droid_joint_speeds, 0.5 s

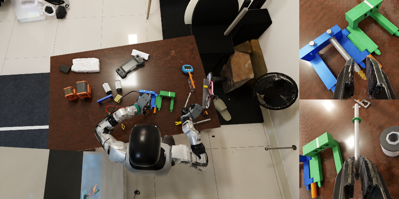R joints 6 -34 -6 -38 89 27 -49, 265 -215 84, 80 -4 -59, -40 -78 -49, 7. L joints -47 48 -38 -22 -66 55 9, 294 9 83, 46 -62 -63, -80 -60 0, 20. Camera 1 -12 1078, 31 2 -95, 1 -100 -1

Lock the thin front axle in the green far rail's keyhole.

[0.41, 0.18, -0.01, 0.00, -0.13, 0.03, 0.87, 1.00, 0.00, 0.00, 0.00, 0.00, 0.00, 0.00, 0.00, 0.74]
